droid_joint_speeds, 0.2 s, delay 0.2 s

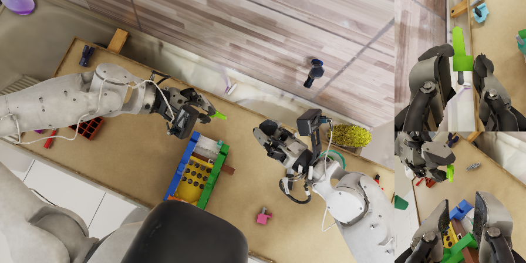R joints -112 40 114 -117 55 -31 9, 414 -60 240, 30 93 -23, 72 -38 -58, 24. L joints 139 25 -149 -117 40 -28 7, 408 68 211, 27 -86 -42, -80 5 -60, 19. Camera 189 1 1060, 19 8 -98, 40 -91 0

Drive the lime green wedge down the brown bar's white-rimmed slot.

[0.00, 0.00, 0.00, 0.00, 0.00, 0.00, 0.00, 0.81, 0.02, 0.11, 0.05, 0.01, 0.10, 0.27, 0.10, 1.00]
